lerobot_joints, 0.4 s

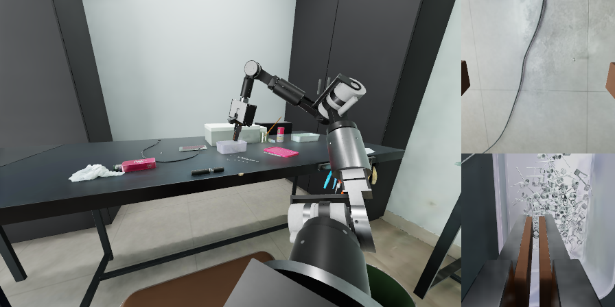R joints 69 45 -41 -63 123 109 -50, 478 -643 67, 22 3 -97, 85 -50 18, 3. L joints -44 39 4 -116 -113 100 -24, 492 470 -85, 28 4 -96, -64 -74 -21, 74. Torso joints 135. Base. Head -56 17. Camera 96 -35 208, 53 -79 -29, -83 -56 0
{"right_j1.pos": 68.9, "right_j2.pos": 45.2, "right_j3.pos": -41.4, "right_j4.pos": -63.1, "right_j5.pos": 123.4, "right_j6.pos": 108.8, "right_j7.pos": -49.6, "right_grip.pos": 4, "left_j1.pos": -44.3, "left_j2.pos": 39.5, "left_j3.pos": 3.6, "left_j4.pos": -115.8, "left_j5.pos": -113.2, "left_j6.pos": 100.3, "left_j7.pos": -24.0, "left_grip.pos": 100, "t1.pos": 135.0, "forward.pos": 0.0, "left.pos": 0.0, "turn_left.pos": 0.0, "pan.pos": -56.1, "tilt.pos": 17.2}

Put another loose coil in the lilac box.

{"right_j1.pos": 69.2, "right_j2.pos": 44.6, "right_j3.pos": -42.2, "right_j4.pos": -62.4, "right_j5.pos": 122.1, "right_j6.pos": 107.9, "right_j7.pos": -43.8, "right_grip.pos": 1, "left_j1.pos": -44.3, "left_j2.pos": 39.5, "left_j3.pos": 3.6, "left_j4.pos": -115.8, "left_j5.pos": -113.2, "left_j6.pos": 100.3, "left_j7.pos": -24.0, "left_grip.pos": 100, "t1.pos": 135.0, "forward.pos": 0.0, "left.pos": 0.0, "turn_left.pos": 0.0, "pan.pos": -56.0, "tilt.pos": 17.2}
